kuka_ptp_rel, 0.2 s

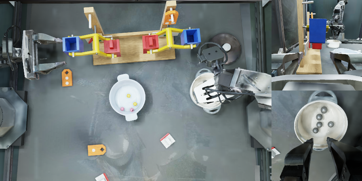R joints -21 -13 44 1 59 51, 77 -238 87, -1 -1 -100, 32 -95 1, 26. L joints 84 24 65 78 -93 -2, 201 231 114, 10 -99 5, -100 -9 3, 59. Camera -2 -9 857, 12 1 -99, 1 -100 -1

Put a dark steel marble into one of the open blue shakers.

R: PTP_REL {A1 0.29, A2 0.31, A3 0.11, A4 -0.61, A5 -0.25, A6 4.59}
R: GRIP(25.9)
L: GRIP(59.0)
